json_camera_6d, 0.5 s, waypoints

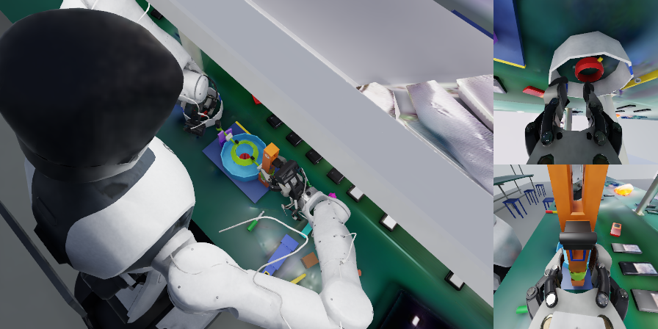R 66 0 1028, -69 -62 38, 72 -65 25, 50. L -149 -213 1220, 8 10 99, -95 -29 11, 27. Camera 1131, 0 -35 -94
{"right": {"position": [0.066, 0.000, 1.028], "rotation": [-0.090, -0.440, -0.894, 0.719, -0.649, 0.247], "gripper": 0.050}, "left": {"position": [-0.149, -0.213, 1.220], "rotation": [-0.302, 0.951, -0.069, -0.949, -0.294, 0.110], "gripper": 0.027}}

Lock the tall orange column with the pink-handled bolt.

{"right": {"position": [0.140, 0.077, 1.008], "rotation": [-0.477, -0.494, -0.727, 0.396, -0.859, 0.324], "gripper": 0.040}, "left": {"position": [-0.149, -0.213, 1.220], "rotation": [-0.303, 0.951, -0.069, -0.949, -0.294, 0.109], "gripper": 0.026}}
